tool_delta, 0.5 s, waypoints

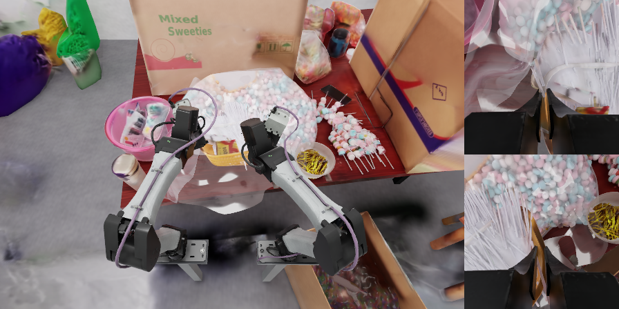R 111 727 524, 28 45 84, 90 18 -40, 10. L -116 732 531, 4 63 78, 94 -29 18, 7. Camera 957, 0 85 53, 100 0 0

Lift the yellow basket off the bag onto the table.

R462529506501515512490 L454500524488516497493
